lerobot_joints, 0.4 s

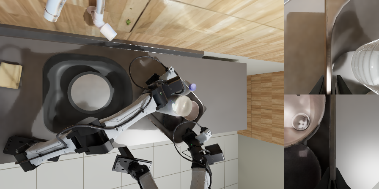R joints -46 85 46 -19 -15 -19, 276 -452 89, 55 -19 -81, -38 -93 -4, 4. L joints -43 146 134 -46 -8 -18, 468 -180 85, 49 -27 -83, -40 -91 6, 13. Camera 290 100 719, 12 -33 -94, 31 -88 35
{"right_j1.pos": -46.3, "right_j2.pos": 84.8, "right_j3.pos": 46.4, "right_j4.pos": -19.2, "right_j5.pos": -15.3, "right_j6.pos": -18.8, "right_grip.pos": 4, "left_j1.pos": -43.1, "left_j2.pos": 145.8, "left_j3.pos": 134.3, "left_j4.pos": -45.6, "left_j5.pos": -8.0, "left_j6.pos": -18.2, "left_grip.pos": 14}

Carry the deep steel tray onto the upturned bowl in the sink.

{"right_j1.pos": -46.5, "right_j2.pos": 85.0, "right_j3.pos": 46.3, "right_j4.pos": -18.9, "right_j5.pos": -15.2, "right_j6.pos": -18.6, "right_grip.pos": 0, "left_j1.pos": -43.0, "left_j2.pos": 145.1, "left_j3.pos": 132.5, "left_j4.pos": -44.4, "left_j5.pos": -7.9, "left_j6.pos": -18.2, "left_grip.pos": 0}
